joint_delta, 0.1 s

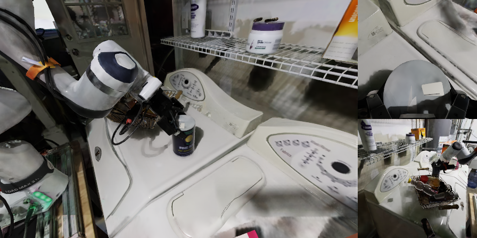R joints -43 -6 15 -144 -86 168 102, 504 -231 107, 45 -49 -74, -73 -68 1, 85. Camera 277 -535 440, 43 67 -61, 82 -57 -4

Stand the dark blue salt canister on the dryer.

R490491508490489509504460
